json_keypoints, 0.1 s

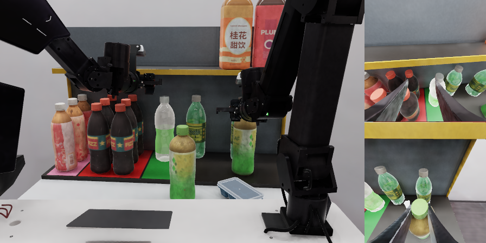R 384 -255 199, 96 -2 -29, -2 -100 0, 28. L 423 55 274, 98 -15 -16, -15 -99 -1, 55. Camera -465 -119 404, 96 5 -27, 5 -100 0
{"right": {"points": [268.9, -252.5, 233.5, 384.4, -230.8, 199.1, 383.3, -279.3, 199.2]}, "left": {"points": [305.5, 72.5, 293.6, 417.0, 18.0, 273.4, 428.2, 91.7, 274.4]}}

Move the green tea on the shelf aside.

{"right": {"points": [270.8, -252.1, 244.7, 388.1, -238.6, 218.3, 387.4, -270.3, 217.9]}, "left": {"points": [317.4, 23.9, 267.8, 430.7, -28.0, 251.1, 439.9, 46.9, 251.5]}}
